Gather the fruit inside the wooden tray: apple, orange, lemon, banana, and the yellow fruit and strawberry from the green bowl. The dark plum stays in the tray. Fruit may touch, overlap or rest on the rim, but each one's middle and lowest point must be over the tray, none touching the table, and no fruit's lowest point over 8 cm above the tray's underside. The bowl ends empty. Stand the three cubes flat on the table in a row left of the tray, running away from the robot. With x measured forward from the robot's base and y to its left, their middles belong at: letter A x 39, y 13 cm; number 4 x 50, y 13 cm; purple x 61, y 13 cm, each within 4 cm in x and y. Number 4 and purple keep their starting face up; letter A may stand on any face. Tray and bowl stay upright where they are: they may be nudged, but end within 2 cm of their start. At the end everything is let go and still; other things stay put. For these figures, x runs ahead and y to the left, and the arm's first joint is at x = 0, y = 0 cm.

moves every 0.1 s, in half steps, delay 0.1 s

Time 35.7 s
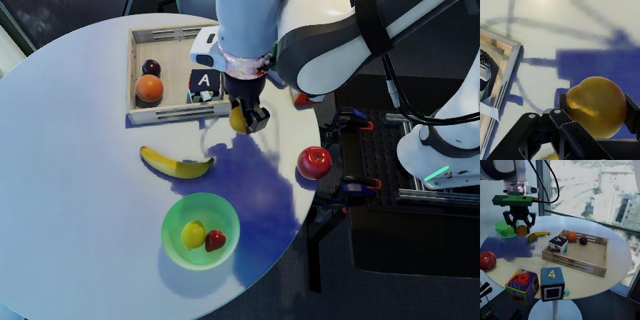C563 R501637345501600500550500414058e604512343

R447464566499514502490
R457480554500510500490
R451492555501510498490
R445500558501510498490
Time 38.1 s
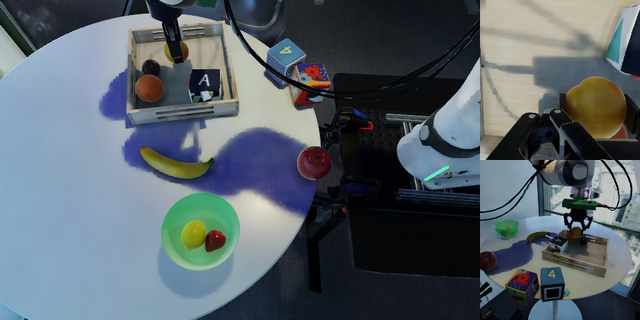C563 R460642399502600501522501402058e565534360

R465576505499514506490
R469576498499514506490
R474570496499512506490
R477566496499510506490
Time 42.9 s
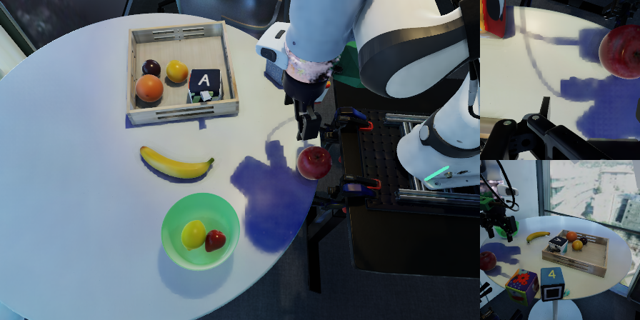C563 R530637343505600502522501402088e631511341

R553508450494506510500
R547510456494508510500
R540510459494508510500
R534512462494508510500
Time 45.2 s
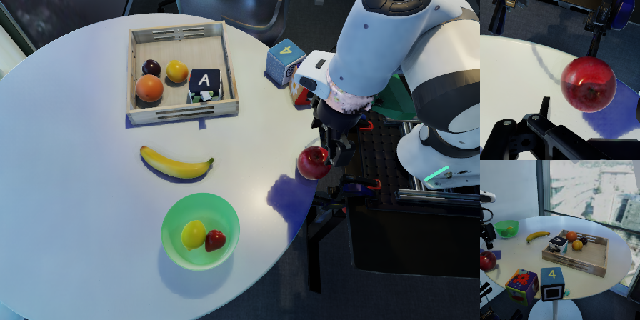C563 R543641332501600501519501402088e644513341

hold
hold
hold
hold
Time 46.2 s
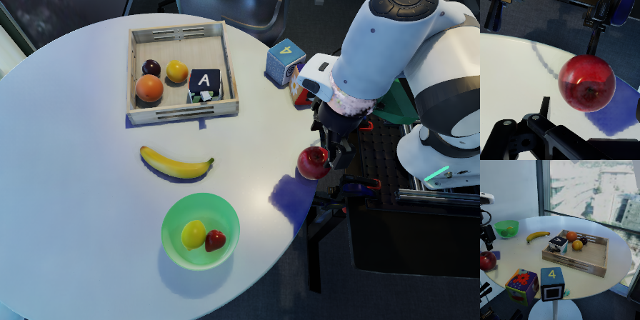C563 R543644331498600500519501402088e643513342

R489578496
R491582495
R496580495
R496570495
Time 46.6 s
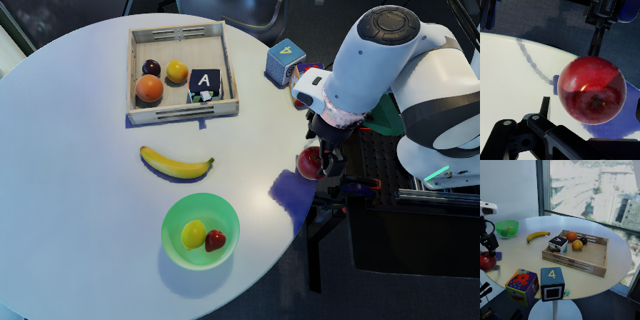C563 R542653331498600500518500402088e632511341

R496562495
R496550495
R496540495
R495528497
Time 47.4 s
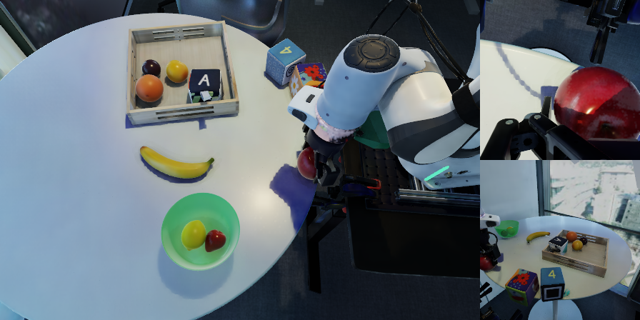C563 R542662331499600500518500402081e618510340

R496508500502498497477
R497510498502498497478
R497510498502498497479
R502486501502498497479
R506460501
R495420516502500497490
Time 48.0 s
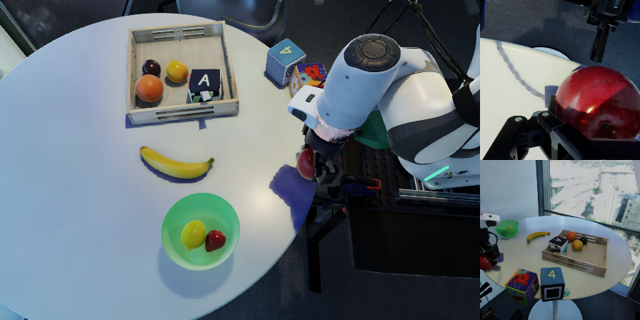C563 R542662331499600500518500402075e620510340

R484384528502504497490
R459370555501510498490
R441370581501514498490
R455410573501510498490
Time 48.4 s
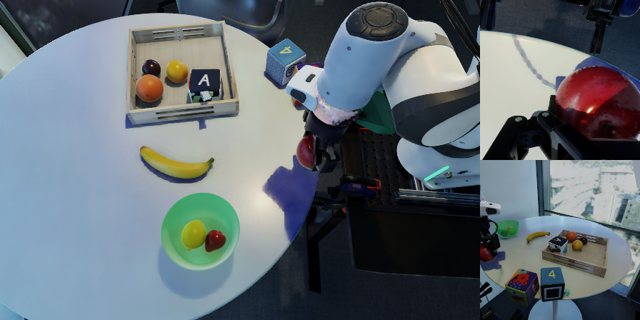C563 R538649333499600499513499401075e631511341

R475448555503502495490
R492480533504496493490
R501494522507492492490
R499496521507492492490
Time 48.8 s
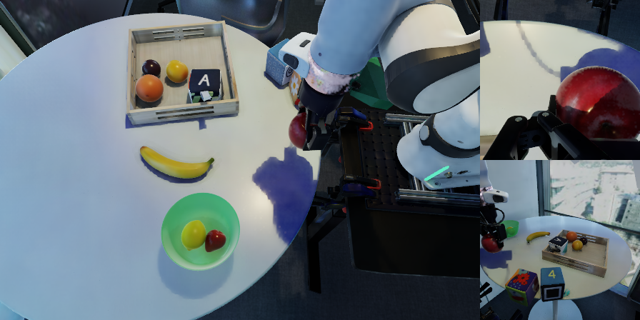C563 R534640339497600497508498400075e637512341

R499496521507492492490
R501496519507492492490
R501496519505494491490
R501496519505494491490
R501496519505494491490
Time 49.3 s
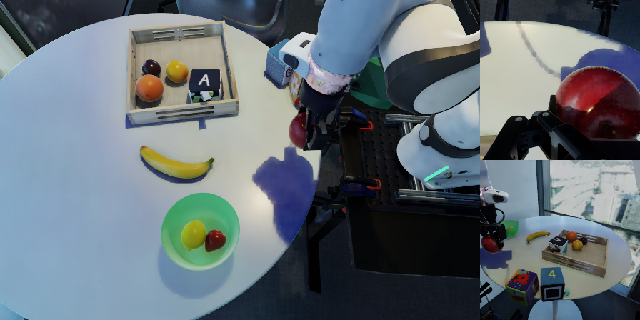C563 R534641339497600498508498400075e637512341

R498496520506494494490
R498494520506494494490
R498494520506494494490
R498494520506494494490
R488478528506500494490
R480462537506508494490
R460462553504516493490
R444468567503522495490
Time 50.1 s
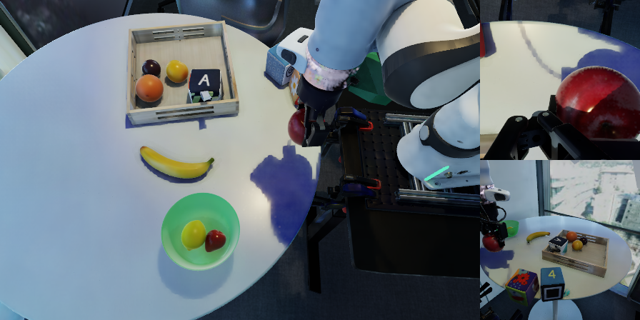C563 R533638341498600498506498400075e636511341

R434478577504526493490
R447492562504522493490
R443500562503522490490
R439504564503524490490
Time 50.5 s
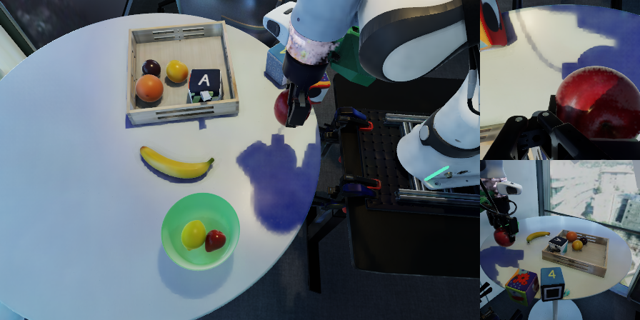C563 R525634349496600498495498400075e632511341

R429502574503526490490
R438504566502522492490
R437506567502522492490
R434506568503524490490
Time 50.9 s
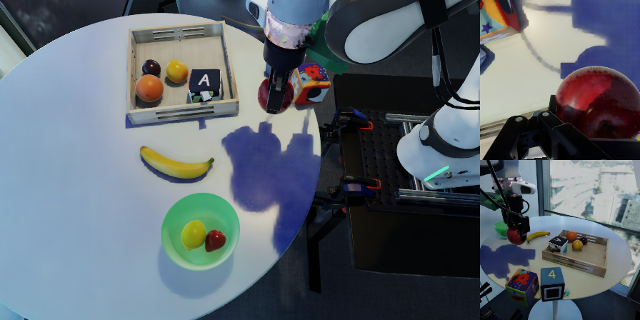C563 R516633358496600499483498402075e622510342

R429506574503528490490
R439506564502522492490
R437508567502522492490
R435510571502524492490
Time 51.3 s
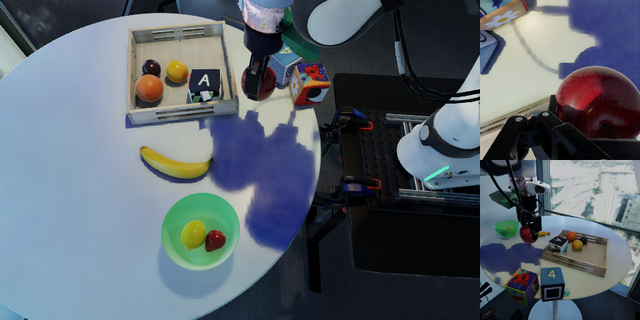C563 R508633366496600499471498404075e613510345

R429508577503528490490
R441510565503522490490
R438512566503524490490
R434512568501524491490
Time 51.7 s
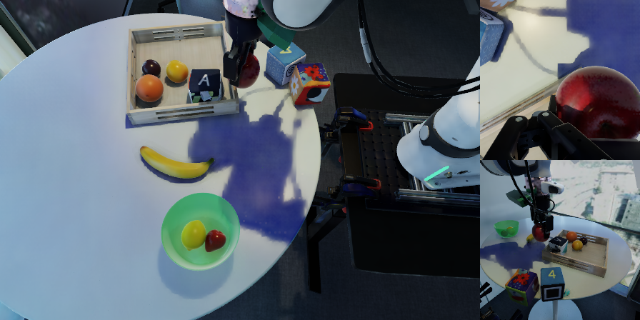C563 R499633375496600499459498409075e604512348

R428512576501528491490
R440512567501522491490
R438514566501524491490
R434514565501524491490
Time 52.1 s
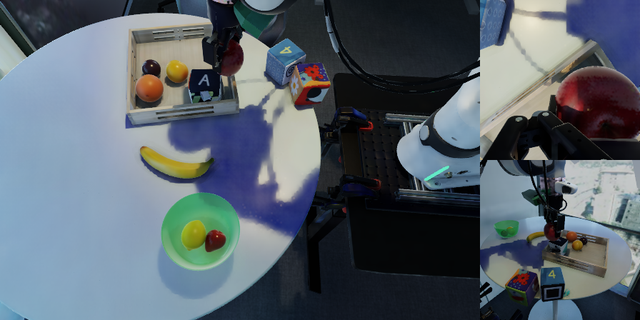C563 R490632384497600499448498414075e595515351

R428512571500528493490
R438514561500522493490
R437516563500524493490
R435518564500526493490
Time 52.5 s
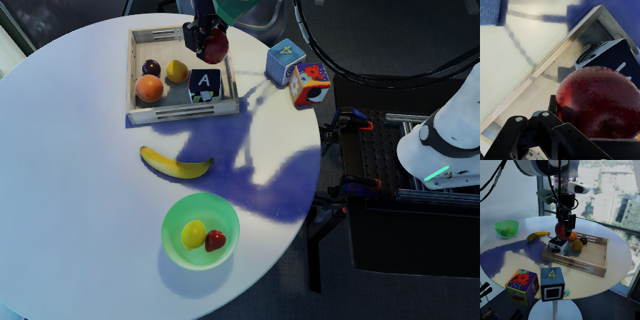C563 R481632394497600501438499422075e586519355

R427518569498528492490
R439518557497524494490
R435526559497524494490
R431530559496526495490
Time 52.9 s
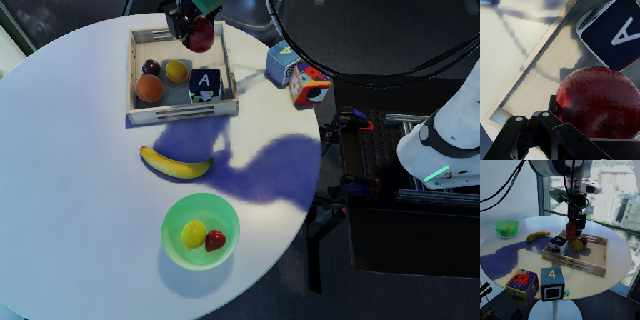C563 R473632402498600502429499429075e579523358

R425534565496530495490
R436532553494524494490
R436544553494524494490
R436554553494526494490
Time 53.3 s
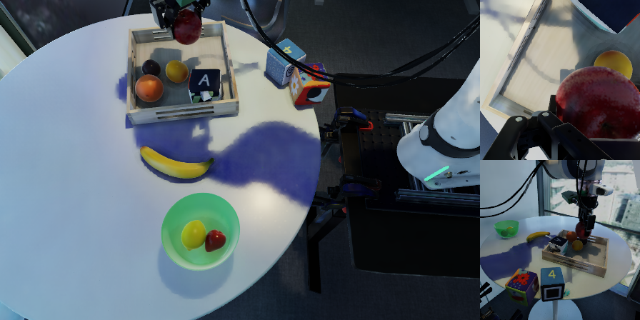C563 R465634410498600502421499438075e570530361

R433560555496528495490
R436578553496530495490
R442592547496532495490
R456584535496526495490
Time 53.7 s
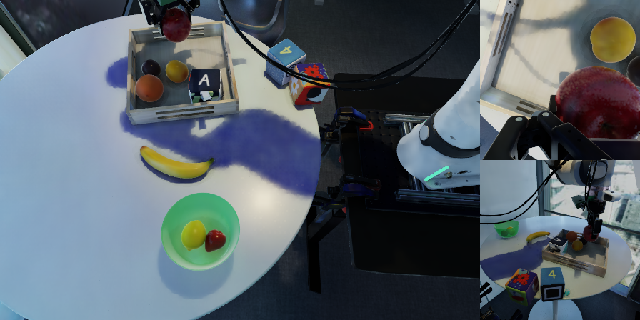C563 R456641419498600502413499451075e562540366

R468588523496520495490
R477590515496516495490
R486586508495512497490
R490584506495508497490
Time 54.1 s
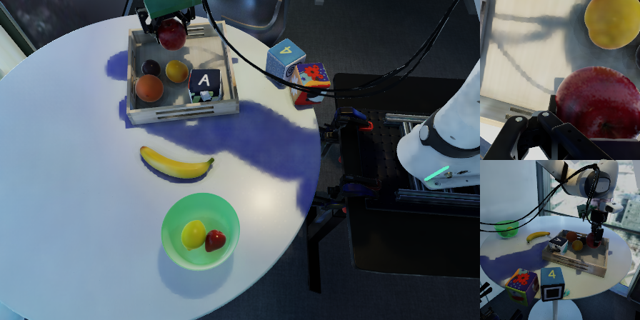C563 R453651421499600501409500458075e556548368

R490570506
R490560506
R490544506497504501514
R491534504499502502514
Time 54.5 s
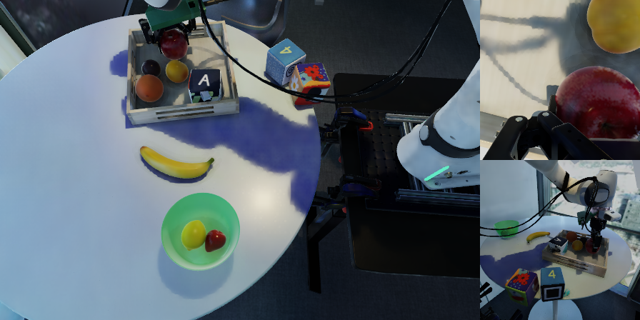C563 R453659421501600501409501459075e554553369

R492526505499502502514
R494522503497502501507
R497500501
R498478499
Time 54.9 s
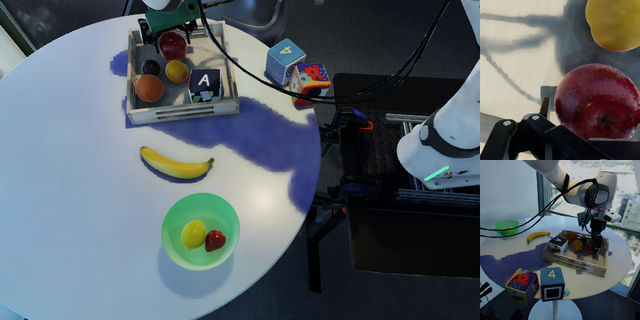C563 R452659422500600501409500459088e554553369

R513446482497508498500
R529418462497512498500
R550420439496518495500
R565434420494522494500
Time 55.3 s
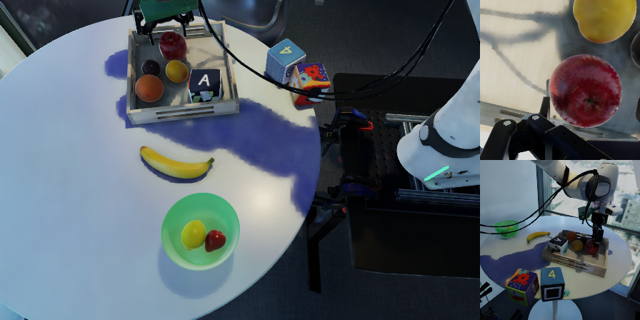C563 R450650421497600502408498462088e555550368

R579454409495526492500
R572482429495520492500
R577494429495520492500
R577500429496522495500
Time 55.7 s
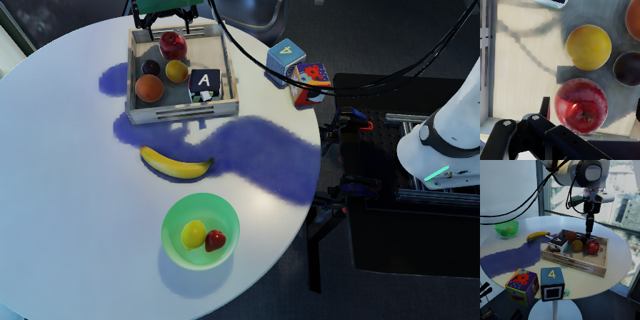C563 R455640411498600501404499471088e562539362

R579500421498526496500
R563502437499520497500
R566502432499520497500
R567504433501520498500
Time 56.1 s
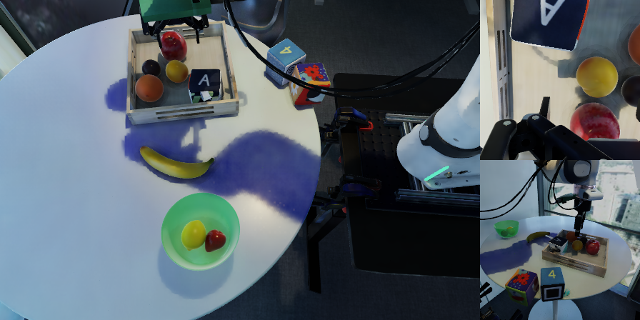C563 R463638400500600500402500482088e568531356

R567508433501520498500
R559508447501516498500
R554508455501514498500
R549508464503512499500
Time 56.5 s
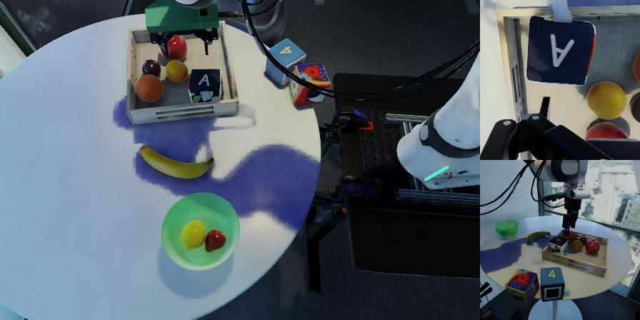C563 R469637391500600499401500490088e573526353

R544510468503512499500
R540512472504510498500
R535512476504508498500
R530510485504506498500
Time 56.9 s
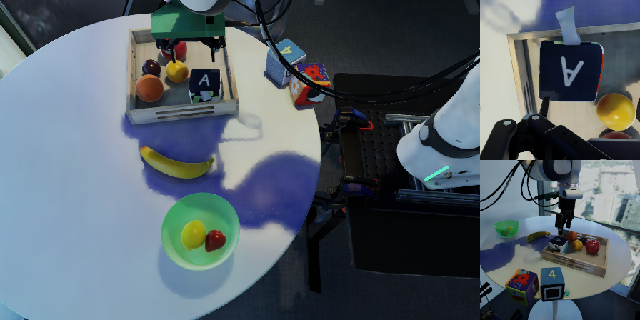C563 R472637386499600498400499496088e577523351

R528510488505506499500
R527510490505504499500
R526510487505504499500
R526510487504504498500
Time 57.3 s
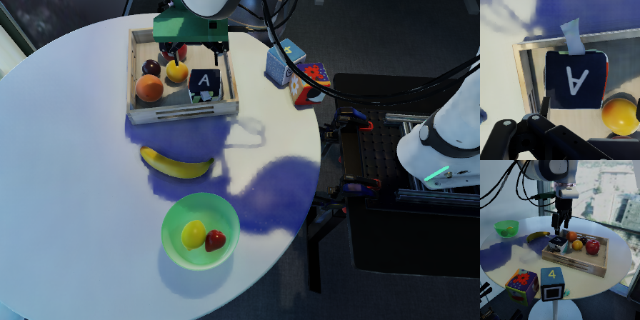C563 R474637384499600498400499498088e579522350

R523510493
R520510498
R515512502
R514512504
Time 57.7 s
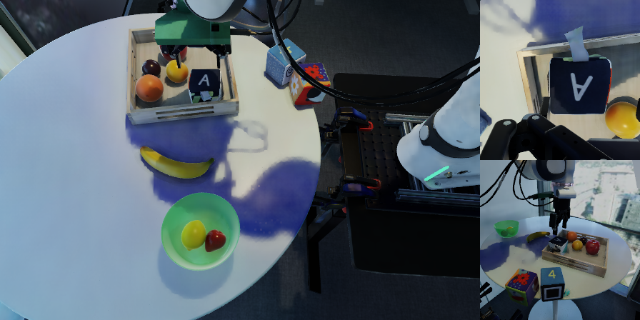C563 R476637382500600498400500499088e580521350

R511510502
R509508501
R508506502
R508506502
R508506502
R508506502
R506506501
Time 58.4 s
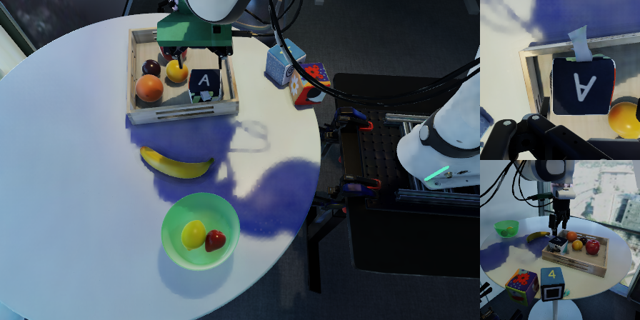C563 R477638382500600499400500500088e580521350

R506504501
R504502500
hold
hold
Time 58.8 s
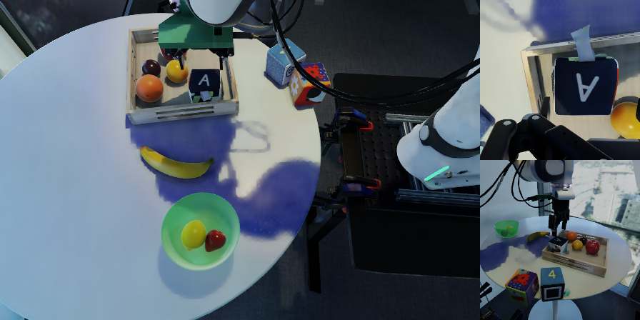C563 R477638383500600499400500500088e580521350

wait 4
R500512500
R501524498
R499538497
R499548497
R496558500
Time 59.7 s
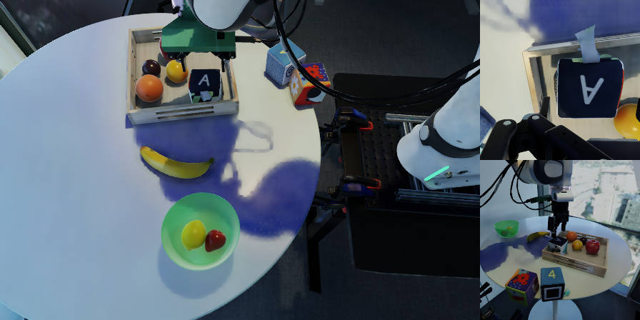C563 R478641382500600500400500500088e580521350

R493564500
R491564499
R489560498
R489552496
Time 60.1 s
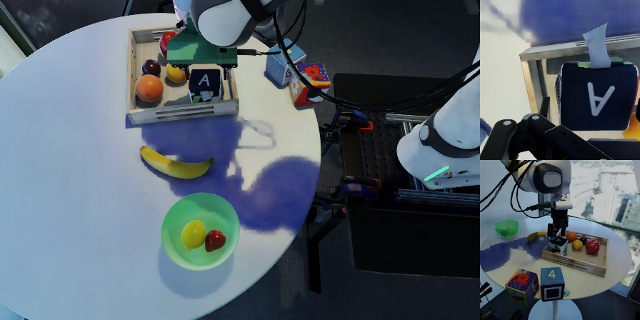C563 R479648383500600501400500500088e577523350

R487546495
R488538493
R488532493
R487524490495502501500
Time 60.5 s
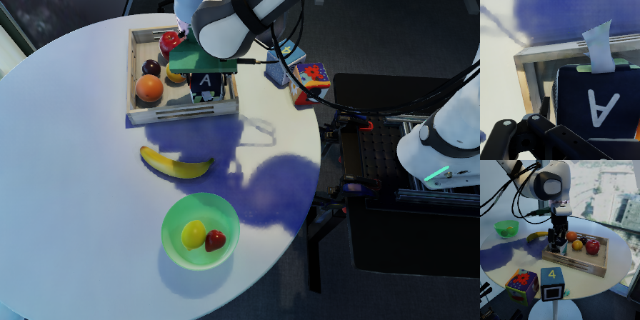C563 R479653383501600502400501499088e575525350

R487518490495502501500
R488516488495502501462
R488514488495502501462
R490514489495502501464
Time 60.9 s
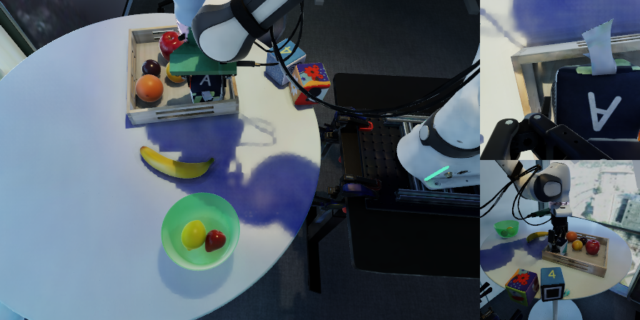C563 R479654384501600503400501499080e574525350

R490514489495504501474
R490514489493504500478
R492514490493502500478
R492490490493502500478
R492466490493502500490
R492428490493494500490
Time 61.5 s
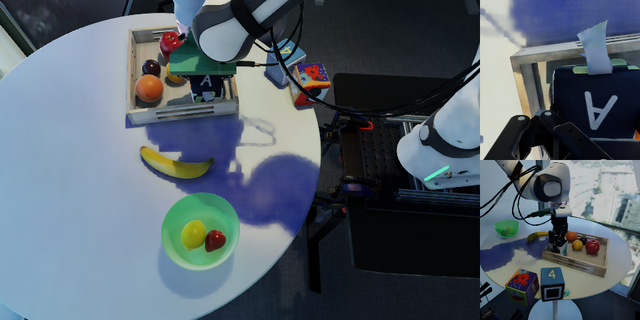C563 R479654383500600503400500500071e575525350

R494396490494486499490
R509392473495470497490
R524400459495456497490
R527436462496464495490
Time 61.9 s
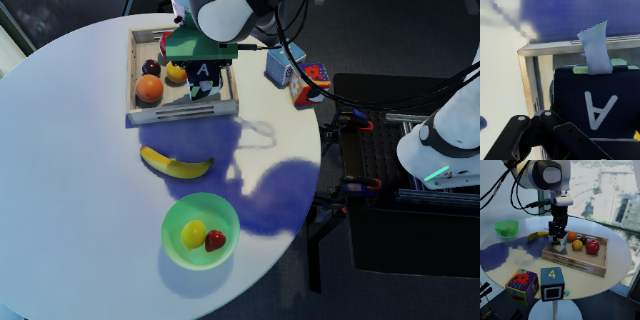C563 R478642382498600502400498493071e580521349

R525468473496476495490
R520492486497486494490
R513502494497490494490
R509504496497492494490
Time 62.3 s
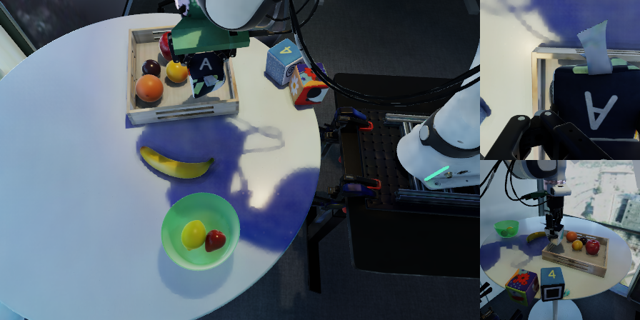C563 R480635378498600501401498483071e586518348

R506502497496492495490
R505500496498494496490
R505500496498494496490
R505498496498494496490
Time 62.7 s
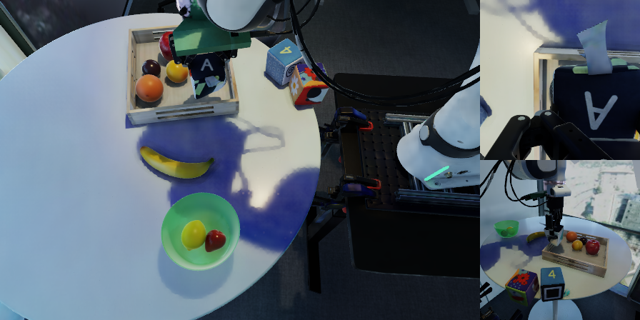C563 R480636378498600501402499482071e586518348

R504498498498494496490
R504498498498494496490
R504498498498494496490
R504498498498494496490
R504498498498494496490
R504498498498494496490
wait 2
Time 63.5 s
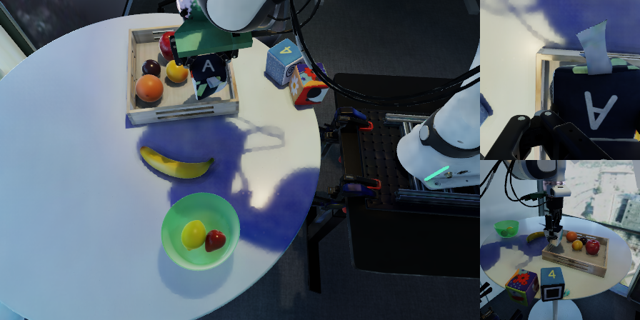C563 R481636378499600501402500480071e586518348

R497496501
R497496501
R496496502
R496496502
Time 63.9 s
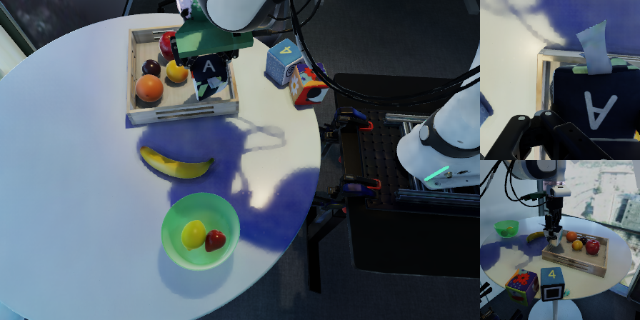C563 R481636378500600501402500479071e586518348

R508496482498490499490
R521496464498478499490
R539496442498466499490
R554498427500458500490
R549496441500464500490
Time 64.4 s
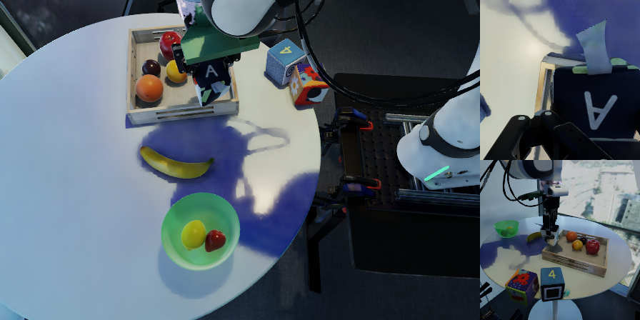C563 R483636372501600500405501468071e588517348

R551496437501462503490
R550496434500460504490
R541500445500466504490
R543500439501464505490
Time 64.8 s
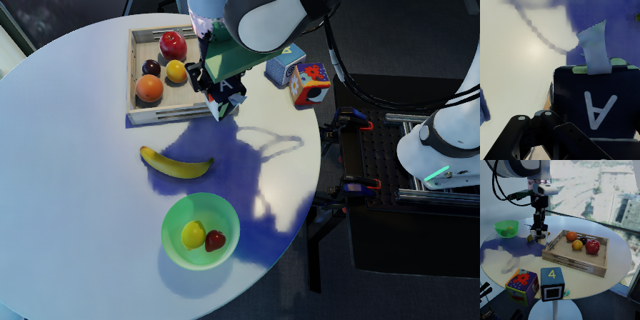C563 R491636362503600500413502450071e594515346

R545500436500460507490
R536500447500466507490
R542500441500464507490
R544500438500460507490
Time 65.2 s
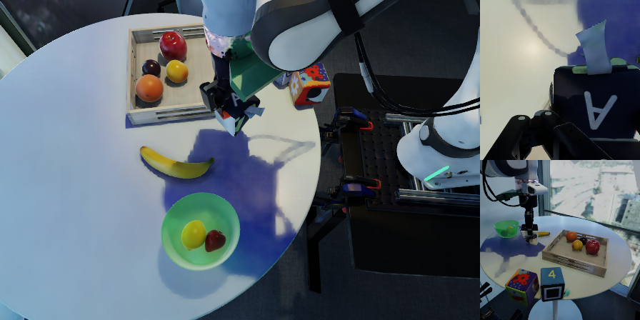C563 R497636353503600500424502435071e601513345

R536500447499466506490
R539500442499464506490
R542500437499460506490
R531500447499466506490
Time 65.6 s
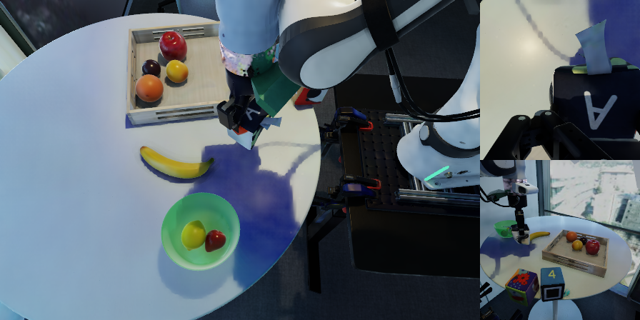C563 R504636344503600500438502421071e606511343

R535504440500464507490
R539506434498460508490
R531508447498466508490
R536512442498464508490
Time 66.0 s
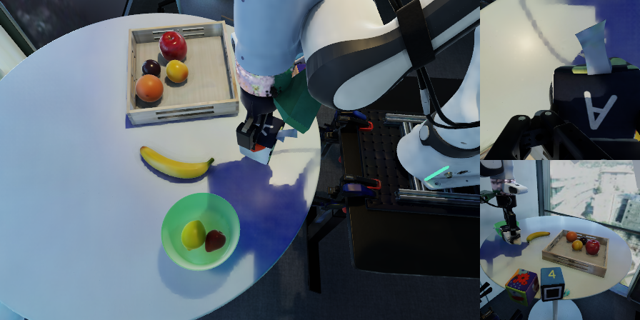C563 R510637335503600501455502411071e611511343

R539516437498460508490
R530514446499468506490
R531526444497464505490
R529536443496460507490
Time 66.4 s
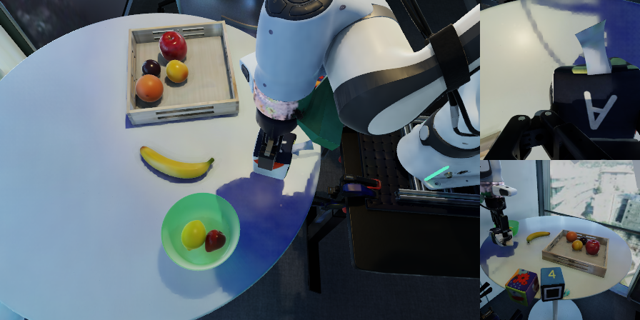C563 R517639327503600501473502404071e615510342

R522534455496468507490
R514548464497476505490
R506558474497482505490
R497564482495488504490
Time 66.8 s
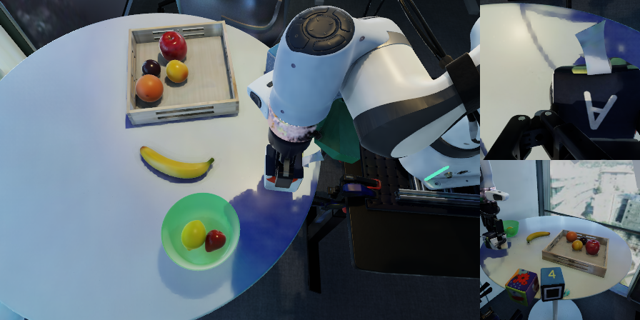C563 R522645321502600502489502401071e615510341

R491568488495494504490
R487560490
R485550489
R484532491496500502517
